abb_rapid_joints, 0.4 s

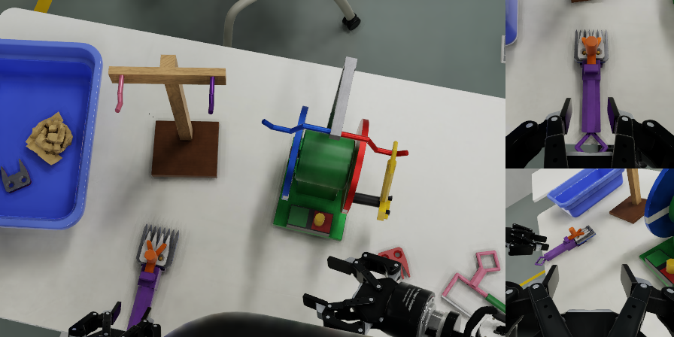R joints 27 -32 12 79 60 11 -27, 256 -22 156, 17 91 -38, 87 -32 -37, 76. L joints 28 31 -35 -109 -40 2 -43, 151 248 67, 64 4 -76, 6 -100 -1, 47. Camera 78 32 1034, 35 9 -93, 25 -97 0
T_ROB_R: MoveAbsJ [26.6,-32.4,12.5,79.0,59.5,11.2,-26.7], vmax, fine, tool0;
T_ROB_R: g_MoveTo 75.5;
T_ROB_L: MoveAbsJ [28.4,30.9,-35.2,-109.2,-40.3,1.5,-42.6], vmax, fine, tool0;
T_ROB_L: g_MoveTo 46.7;

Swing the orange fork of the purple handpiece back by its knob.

T_ROB_R: g_MoveTo 76.3;
T_ROB_L: MoveAbsJ [30.3,25.7,-40.9,-105.5,-37.7,4.4,-37.8], vmax, fine, tool0;
T_ROB_L: g_MoveTo 47.4;
